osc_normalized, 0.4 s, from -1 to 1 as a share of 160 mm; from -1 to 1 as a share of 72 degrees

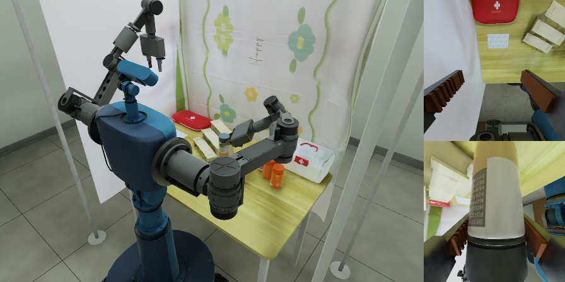R 404 -77 171, -33 74 -58, -92 -40 1, 49. L 415 376 417, 1 1 -100, -2 -100 -1, 68. Camera -492 -752 940, 63 53 -56, 64 -77 0

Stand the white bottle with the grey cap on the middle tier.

[0.221, 0.658, 0.133, 0.005, 0.000, -0.259, -0.13, 0.000, 0.000, 0.000, 0.000, 0.000, 0.000, -1.00]
